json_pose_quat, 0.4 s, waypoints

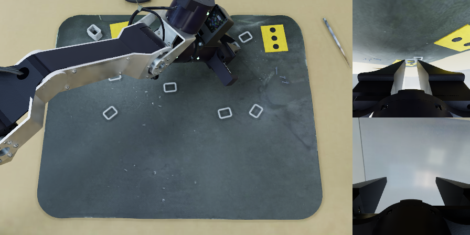R 233 -359 174, 98 -19 2, 19 97 -12, 88. L 387 -111 29, 36 -67 -65, 88 48 -1, 19. Camera -7 -5 706, 35 0 -94, -1 -100 -1
{"right": {"position": [0.233, -0.359, 0.174], "rotation": [0.707, 0.022, 0.698, -0.112], "gripper": 0.088}, "left": {"position": [0.387, -0.111, 0.029], "rotation": [0.359, 0.461, 0.783, -0.216], "gripper": 0.019}}

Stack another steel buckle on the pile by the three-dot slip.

{"left": {"position": [0.414, -0.135, 0.025], "rotation": [0.364, 0.459, 0.783, -0.211], "gripper": 0.013}}
